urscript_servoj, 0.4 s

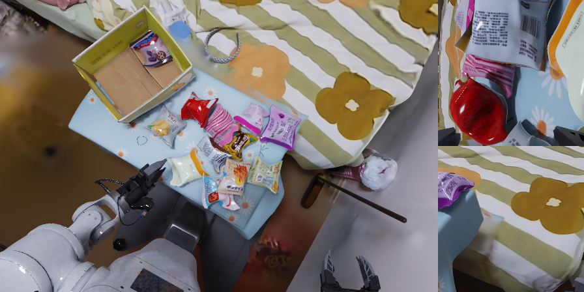R joints -131 -76 151 -123 10 28 72, 250 -403 245, 75 32 -58, 39 -92 -1, 79. L joints 159 -81 -93 -126 81 -14 3, 208 169 119, 84 -26 -48, -50 -2 -86, 54. Camera 314 22 1039, 4 2 -100, 49 -87 0
servoj([-2.2860, -1.3237, 2.6347, -2.1413, 0.1773, 0.4881, 1.2593]) # right
rq_move(0) # right
servoj([2.7681, -1.4214, -1.6276, -2.2044, 1.4179, -0.2370, 0.0541]) # left
rq_move(81) # left

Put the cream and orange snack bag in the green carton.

servoj([2.8463, -1.3916, -1.5355, -2.0266, 1.5562, -0.2560, 0.3135]) # left
rq_move(80) # left
